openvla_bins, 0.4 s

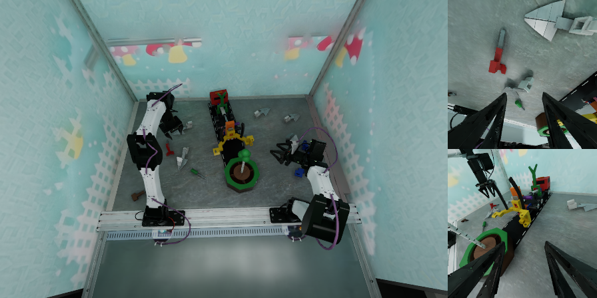R 248 -1 904, -74 -34 58, 66 -51 55, 60. L -254 -73 993, 10 57 82, 79 -54 28, 53. Camera 953, -1 -48 -88

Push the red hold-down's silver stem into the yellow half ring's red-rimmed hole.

128 128 128 128 128 128 162 110 141 124 132 142 165 165
